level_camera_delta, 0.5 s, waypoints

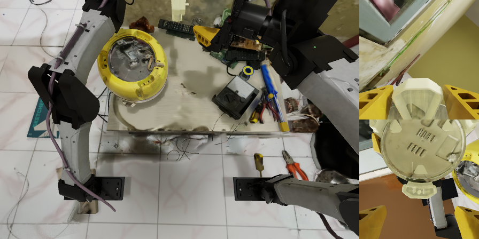R 45 261 320, -86 12 49, -3 96 -28, 84. L -23 234 498, 88 -29 36, 5 -71 -70, 59. Camera 644, 0 96 27, 100 0 0

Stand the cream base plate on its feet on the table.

R453504525495495495499 L500499501500499500460
